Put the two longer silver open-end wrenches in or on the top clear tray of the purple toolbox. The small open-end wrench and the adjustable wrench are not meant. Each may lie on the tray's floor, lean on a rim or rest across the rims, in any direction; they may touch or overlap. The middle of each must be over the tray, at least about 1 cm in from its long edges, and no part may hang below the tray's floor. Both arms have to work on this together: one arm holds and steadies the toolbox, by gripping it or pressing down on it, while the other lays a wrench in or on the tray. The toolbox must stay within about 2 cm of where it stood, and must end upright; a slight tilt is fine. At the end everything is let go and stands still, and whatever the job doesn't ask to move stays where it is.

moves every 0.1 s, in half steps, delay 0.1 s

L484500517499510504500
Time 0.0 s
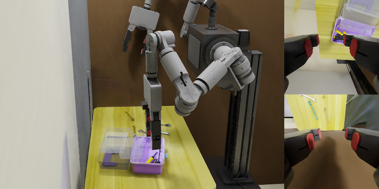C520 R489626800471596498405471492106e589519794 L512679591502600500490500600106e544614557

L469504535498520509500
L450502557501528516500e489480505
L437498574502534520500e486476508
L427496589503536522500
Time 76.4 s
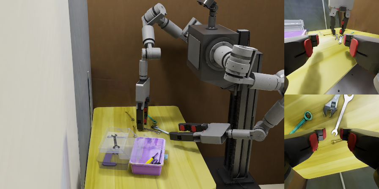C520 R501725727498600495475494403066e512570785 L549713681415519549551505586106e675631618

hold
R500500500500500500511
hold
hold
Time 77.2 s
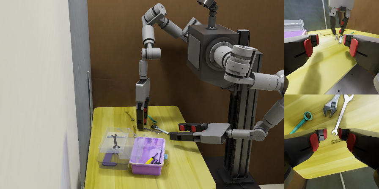C520 R501725726498600494475494403058e512570785 L549713681415519549551505586106e675631618

R500502500500500500509
hold
R500502500
R500504500500500500505e494512506
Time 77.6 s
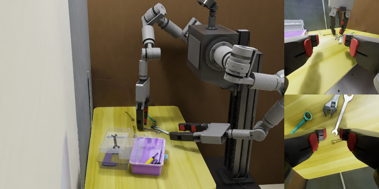C520 R501725727498600494475494403065e512570785 L549713681415519549551505586106e675631618

Re494512506
R500502500
R498504501500500500505
hold
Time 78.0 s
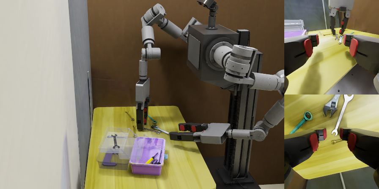C520 R501725727498600494475494403065e511571786 L549713681415519549551505586106e675631618

R501502502
R500500500
hold
R500498500
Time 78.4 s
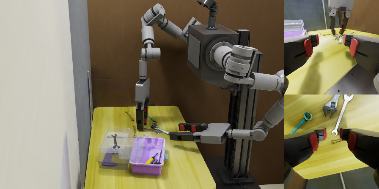C520 R501725727498600494475494403066e511571786 L549713681415519549551505586106e675631618

R502496499
hold
hold
R500500500500500500505
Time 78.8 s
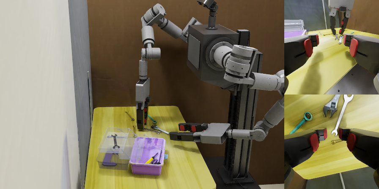C520 R501725726498600494475494403058e511571786 L549713681415519549551505586106e675631618

R500502500500500500509
hold
hold
R498500501500500500510
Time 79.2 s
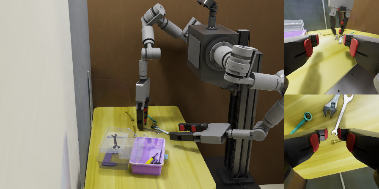C520 R501724726498600494475494403057e511571786 L549713681415519549551505586106e675631618

R500500500500500500509
hold
hold
R500500500500500500514
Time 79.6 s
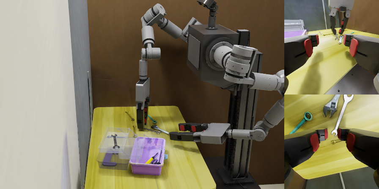C520 R501724726498600494475494403060e511571786 L549713681415519549551505586106e675631618

hold
hold
R500500500500500500509
R500500500500500500509
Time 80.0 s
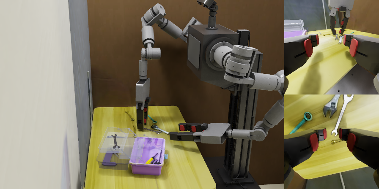C520 R501724726498600494475494403066e511571786 L549713681415519549551505586106e675631618

hold
hold
R501500502500500500514
hold
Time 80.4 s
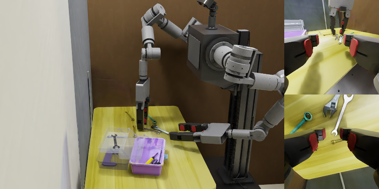C520 R502724726498600494475494403069e511571786 L549713681415519549551505586106e675631618

hold
R500500500500500500507
R500500500500500500505
hold
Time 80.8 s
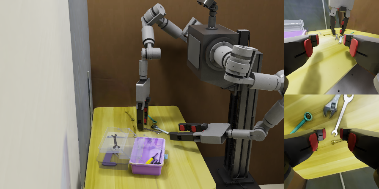C520 R502724726498600494475494403063e511571786 L549713681415519549551505586106e675631618

R500500500500500500506
R498500501500500500511
hold
hold
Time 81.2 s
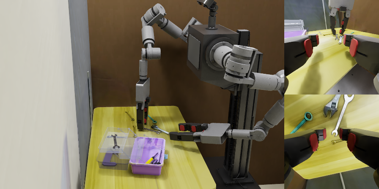C520 R502724727498600494475494403058e511571786 L549713681415519549551505586106e675631618

R500500500500500500510
hold
hold
R500500500500500500510
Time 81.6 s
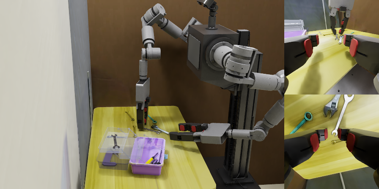C520 R501724727498600494475494403057e511571786 L549713681415519549551505586106e675631618

R500500500500500500509
hold
hold
R500500500500500500514
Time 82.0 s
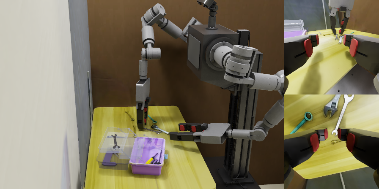C520 R501724727498600494475494403061e511571786 L549713681415519549551505586106e675631618

hold
hold
R500500500500500500508
hold
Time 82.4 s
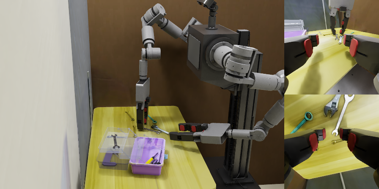C520 R501724727498600495475494403069e511571786 L549713681415519549551505586106e675631618

hold
R500500500500500500508
R500500500500500500511
hold
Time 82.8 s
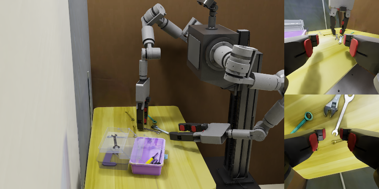C520 R501724727498600495475494403066e511571786 L549713681415519549551505586106e675631618

hold
R499500498500500500513
hold
hold
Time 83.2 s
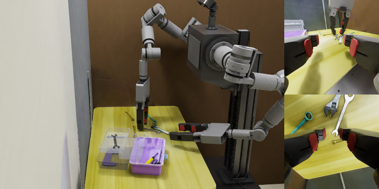C520 R502725727498600495475494403059e511571786 L549713681415519549551505586106e675631618

R500500500500500500510
R500500500500500500507
hold
R500500500500500500506
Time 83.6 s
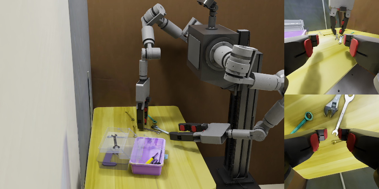C520 R502725727498600495475494403057e511571786 L549713681415519549551505586106e675631618

R500500500500500500509
hold
hold
R500500500500500500509
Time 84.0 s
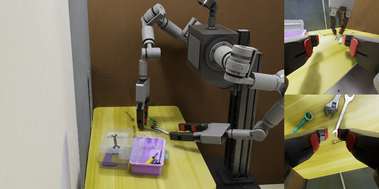C520 R501725727498600495475494403059e511571786 L549713681415519549551505586106e675631618

hold
hold
R500500500500500500509
R500500500500500500508
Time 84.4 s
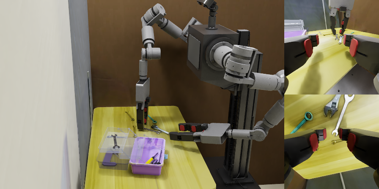C520 R501724727498600495475494403067e511571786 L549713681415519549551505586106e675631618

hold
hold
R500498492498502501513
R497498482496504501500
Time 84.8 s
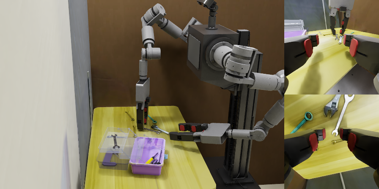C520 R502724727498600494475494403069e511571786 L549713681415519549551505586106e675631618

R493498471492508502500
R491498465490512503510
R490496461492514502508
R491498463494514502500
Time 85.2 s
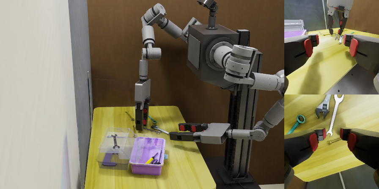C520 R500724720496599489468489406063e512571785 L549713681415519549551505586106e675631618

R493498469494512502505
R496500472496510501515
R507500481498508501500
R517500488e500506494
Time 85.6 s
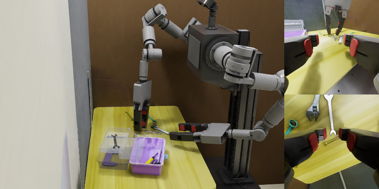C520 R499723714494599486461485409056e513571782 L549713681415519549551505586106e675631618

R527500486500504500514e501506489
R534500481500506500500
R532500482
R529500485500504500509
